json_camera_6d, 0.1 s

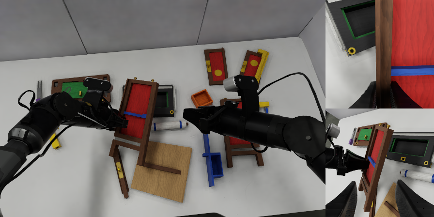R 72 9 534, -72 -17 67, 69 -7 72, 42. L -121 31 678, 43 14 89, 87 19 -45, 14. Camera 760, 1 -37 -93
{"right": {"position": [0.072, 0.009, 0.534], "rotation": [0.075, -0.982, -0.174, 0.692, -0.075, 0.718], "gripper": 0.042}, "left": {"position": [-0.121, 0.031, 0.678], "rotation": [0.235, -0.971, 0.035, 0.871, 0.195, -0.451], "gripper": 0.014}}

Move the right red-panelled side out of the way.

{"right": {"position": [0.073, 0.009, 0.534], "rotation": [0.074, -0.982, -0.173, 0.691, -0.074, 0.719], "gripper": 0.041}, "left": {"position": [-0.087, -0.004, 0.650], "rotation": [0.262, -0.957, -0.126, 0.811, 0.289, -0.509], "gripper": 0.000}}
